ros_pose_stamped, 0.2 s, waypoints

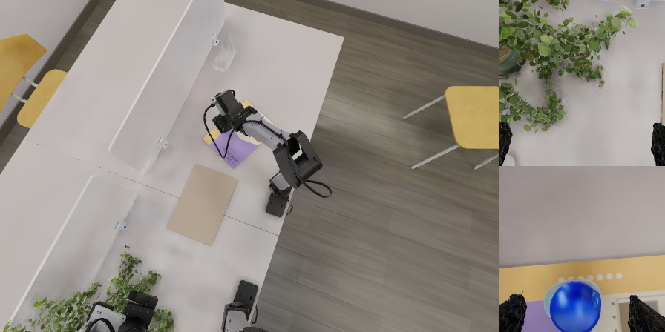R 310 -412 101, 49 -28 -83, -51 -86 0, 68. L 271 271 308, 46 0 -89, 0 -100 0, 94. Camera 47 9 1059, 10 -27 -96, -94 -35 0
right_pose: {position: {x: 0.3097, y: -0.4124, z: 0.1008}, orientation: {x: 0.922, y: -0.251, z: 0.284, w: 0.077}}
right_gripper: {position: 0.0682}
left_pose: {position: {x: 0.2706, y: 0.2706, z: 0.3078}, orientation: {x: 0.971, y: 0.000, z: 0.237, w: 0.002}}
left_gripper: {position: 0.0940}

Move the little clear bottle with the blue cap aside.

right_pose: {position: {x: 0.3139, y: -0.4139, z: 0.0920}, orientation: {x: 0.923, y: -0.249, z: 0.284, w: 0.077}}
right_gripper: {position: 0.0671}
